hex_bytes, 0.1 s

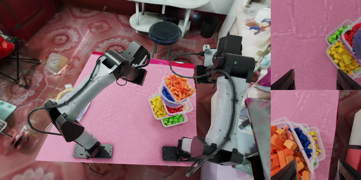R 264 524 392, 0 86 51, 100 0 0, 51. L 1 579 432, 27 86 43, 91 -7 -42, 51. Camera 860, -2 85 53, 100 2 0

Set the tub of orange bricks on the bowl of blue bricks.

8027FF7FC80080080077880080080080080080077E
